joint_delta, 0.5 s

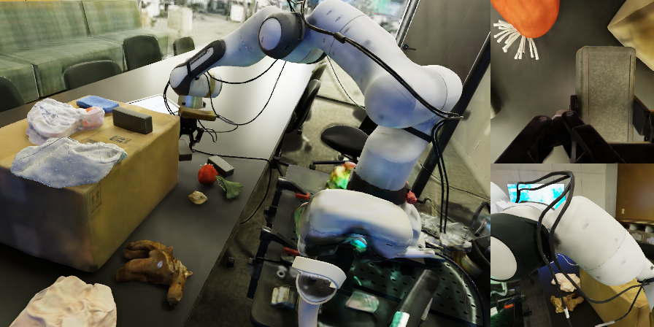R joints -34 70 8 -66 7 127 14, 628 -294 89, -4 27 -96, 77 62 15, 53. Camera 177 666 688, 17 -84 -51, -94 -29 16

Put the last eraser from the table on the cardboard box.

R507434499477477446447460
